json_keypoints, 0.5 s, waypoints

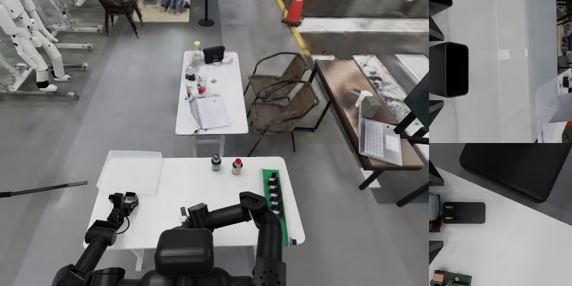R 321 4 25, -3 8 -100, 92 40 0, 63. L 536 381 24, 85 -13 -51, -15 -99 0, 70. Camera -62 -56 1307, 62 -4 -78, -3 -100 3
{"right": {"points": [324.9, -6.2, 144.5, 283.1, -13.0, 24.8, 359.2, 20.2, 25.2]}, "left": {"points": [433.9, 396.3, 85.8, 529.1, 336.3, 24.5, 542.6, 425.0, 24.3]}}

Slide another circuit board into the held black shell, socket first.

{"right": {"points": [324.1, -6.8, 136.9, 281.5, -12.9, 17.5, 357.6, 19.1, 17.3]}, "left": {"points": [434.7, 396.7, 83.8, 529.7, 336.3, 22.4, 543.4, 425.7, 22.2]}}
